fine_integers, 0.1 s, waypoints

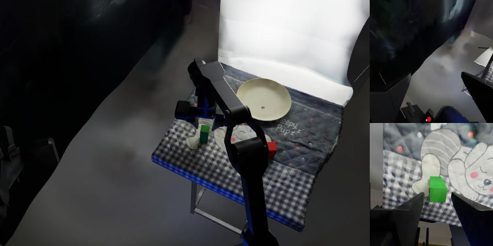R 426 -242 83, -2 0 -100, -45 -89 1, 45. L 350 248 299, 78 -1 -63, -2 -100 0, 86. Camera -123 -13 959, 55 -16 -82, -28 -96 0
42579,-24210,8322,30526,-7325,-383,4510,34990,24779,29940,28304,-245,13552,8600

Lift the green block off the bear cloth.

42575,-24392,6322,30490,-7506,-368,5048,34996,24779,29938,28303,-246,13556,8600
